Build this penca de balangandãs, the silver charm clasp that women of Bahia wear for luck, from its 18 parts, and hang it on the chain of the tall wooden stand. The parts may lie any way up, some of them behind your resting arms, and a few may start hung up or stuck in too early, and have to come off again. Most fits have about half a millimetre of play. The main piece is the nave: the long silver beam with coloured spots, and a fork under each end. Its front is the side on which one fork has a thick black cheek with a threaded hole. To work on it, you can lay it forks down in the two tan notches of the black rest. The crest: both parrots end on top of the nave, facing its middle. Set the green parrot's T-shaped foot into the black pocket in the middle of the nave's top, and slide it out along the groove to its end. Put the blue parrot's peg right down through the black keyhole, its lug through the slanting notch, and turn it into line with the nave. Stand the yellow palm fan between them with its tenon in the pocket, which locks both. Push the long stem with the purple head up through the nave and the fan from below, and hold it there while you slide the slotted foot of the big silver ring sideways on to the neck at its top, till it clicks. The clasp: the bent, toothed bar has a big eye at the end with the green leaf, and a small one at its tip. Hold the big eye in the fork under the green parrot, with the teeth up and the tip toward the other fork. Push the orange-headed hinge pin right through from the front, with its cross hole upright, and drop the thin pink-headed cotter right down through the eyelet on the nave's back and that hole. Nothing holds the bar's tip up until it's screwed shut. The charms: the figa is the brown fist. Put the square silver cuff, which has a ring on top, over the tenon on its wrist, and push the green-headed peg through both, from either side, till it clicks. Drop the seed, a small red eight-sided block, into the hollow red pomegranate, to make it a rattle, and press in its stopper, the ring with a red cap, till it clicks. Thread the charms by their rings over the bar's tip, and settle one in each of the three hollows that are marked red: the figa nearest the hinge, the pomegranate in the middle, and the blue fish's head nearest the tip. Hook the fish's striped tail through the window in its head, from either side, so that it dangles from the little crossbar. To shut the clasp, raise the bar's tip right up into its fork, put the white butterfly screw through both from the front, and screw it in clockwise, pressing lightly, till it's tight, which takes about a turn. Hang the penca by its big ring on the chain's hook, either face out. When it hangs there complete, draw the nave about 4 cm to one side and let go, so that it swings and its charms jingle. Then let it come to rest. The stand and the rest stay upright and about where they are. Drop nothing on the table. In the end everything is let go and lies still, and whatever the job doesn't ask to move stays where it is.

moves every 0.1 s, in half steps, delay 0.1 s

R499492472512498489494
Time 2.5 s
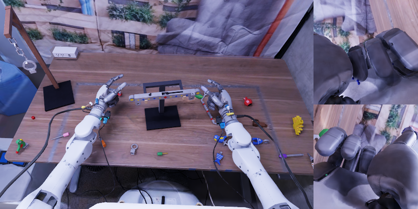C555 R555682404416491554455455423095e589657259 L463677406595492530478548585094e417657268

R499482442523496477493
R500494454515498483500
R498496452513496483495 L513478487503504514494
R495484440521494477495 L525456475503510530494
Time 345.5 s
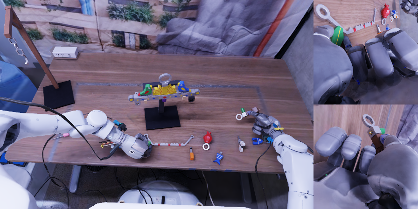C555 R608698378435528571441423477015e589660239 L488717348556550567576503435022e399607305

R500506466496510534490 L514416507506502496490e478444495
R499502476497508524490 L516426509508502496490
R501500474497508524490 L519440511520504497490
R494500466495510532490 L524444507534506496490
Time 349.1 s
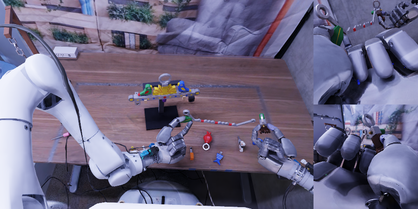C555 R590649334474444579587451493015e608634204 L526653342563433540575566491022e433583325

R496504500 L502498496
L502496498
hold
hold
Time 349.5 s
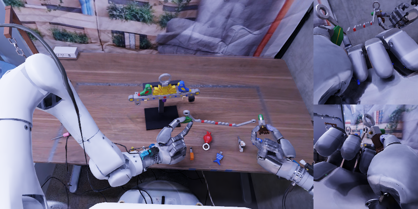C555 R590650333474445579587450494015e608634204 L526653341563434540575565490022e433583325

hold
hold
R498502500
R496506500
R496508502500502502490
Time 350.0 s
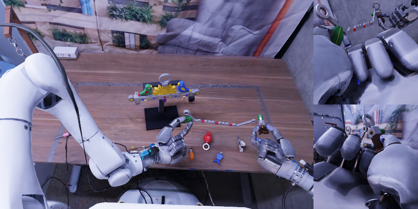C555 R589650334474445579587450494015e608634204 L527653341563434540575565490022e433583325

R496510502e508488498
R492510502e512484497
R488512499
R486512499
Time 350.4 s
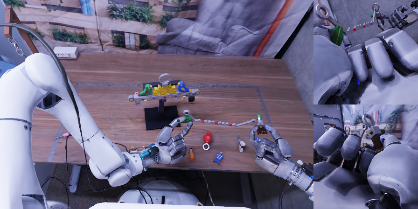C555 R589652334475444579587451493015e609633204 L527653341563434540575565490022e433583325

R486508501
R486508501
R486506501e506492498
R488506503500500502490e508490500
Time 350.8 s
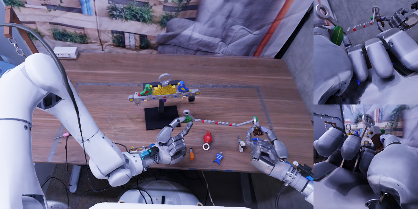C555 R587654334475444579587451493015e608634204 L527653341563434540575565490022e433583325

R486512501
R486514499500500504490
R488510501
R492506500
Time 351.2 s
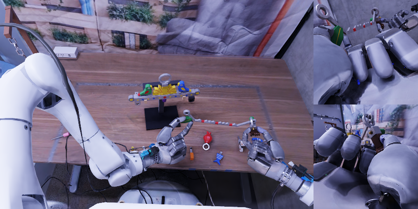C555 R584656334476444579588452493015e609633204 L527653341563434540575565490022e433583325

Re506494502
Re506492502
hold
hold
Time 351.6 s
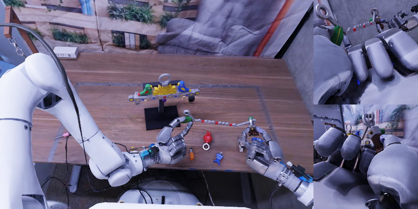C555 R584656335476443579588453492015e609633204 L527653341563434540575565490022e433583325

hold
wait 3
R492508502498500502490
R486516503498500504490
R480518503500500506490
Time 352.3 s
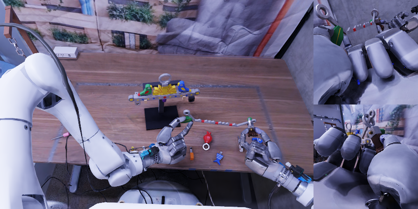C555 R583658335477444579588454493015e608634204 L527653341563434540575565490022e433583325

R482516503500500506490
R480518505501500512490
R478520505503500516490
R476522505503500518490
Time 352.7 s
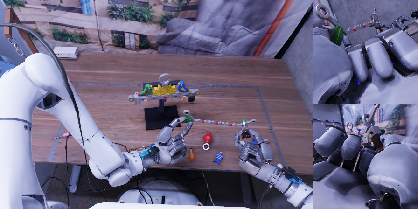C555 R579660335479443579590458493015e607637205 L527653341563434540575565490022e433583325

R476522507503500518490
R476514507503500522490
R474508507503500528490e489524525
R474504507505500530490e489524527
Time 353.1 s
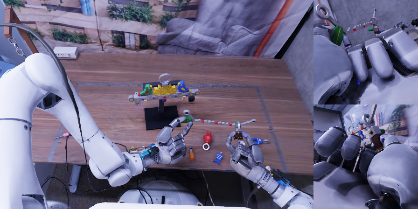C555 R574665336488439578596472492015e602644209 L527653341563434540575565490022e433583325

R472508505505498530490
R468506505503500520490
R468502507500500510490
R468496505e496502500
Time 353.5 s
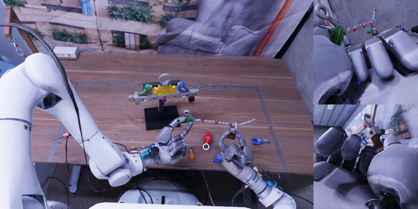C555 R568666336499436577599488492015e599648212 L527653341563434540575565490022e433583325

R466496506e498502500
R464498504500500504490
R466498504
R466498504502500504490
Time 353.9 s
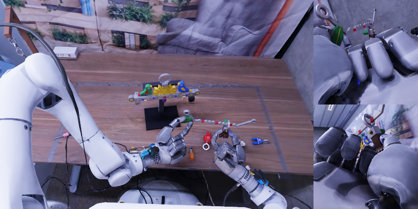C555 R562666338500436576599490492014e597649212 L527653341563434540575565490022e433583325

R466498504502500504490
R468498505e490508504
R468494507500500504490e494506504
R466496506500498504490
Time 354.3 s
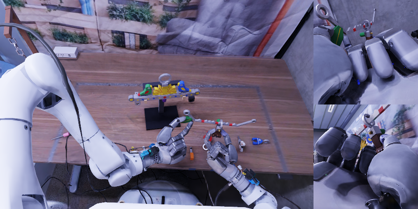C555 R556666338502435576599493491014e594651211 L527653341563434540575565490022e433583325

R464496506
R466496506502500504490
R466496506
R466496508502500506490
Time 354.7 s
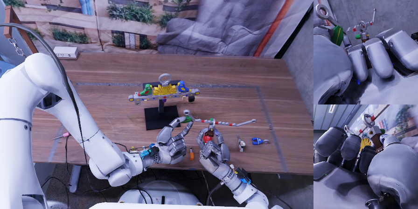C555 R549666339503435576600495492014e591653212 L527653341563434540575565490022e433583325

R470494507
R480496505
R484496503
R482496505500500502490
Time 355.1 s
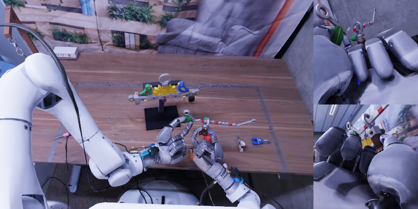C555 R544666340504435576600497492014e588655212 L527653341563434540575565490022e433583325

R482496505
R484498503
R490504502
R492508502
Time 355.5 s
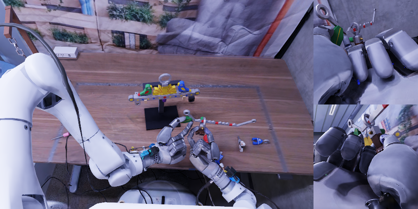C555 R541666340505435576600498492014e587655212 L527653341563434540575565490022e433583325

R496512502
R498506502
hold
hold
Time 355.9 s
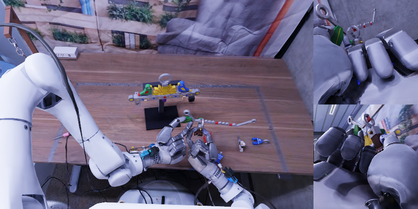C555 R540667340505435576600498492014e586656213 L527653341563434540575565490022e433583325

hold
R500500502500500502514
R500500502500500502505
hold
hold
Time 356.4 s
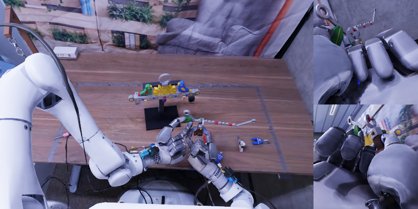C555 R540667340505435576600498492018e586656213 L527653341563434540575565490022e433583325

hold
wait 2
R502500496500500500509
R502498494500500500509
R502498492500500500512
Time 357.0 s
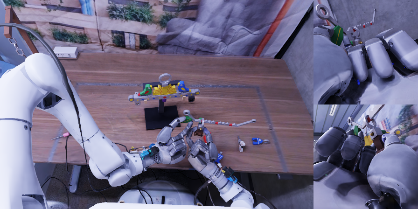C555 R540667340505435576600499492021e586656213 L527653341563434540575565490022e433583325

R502496492500500500509
R501498482500500500505
R499502470
R496506448
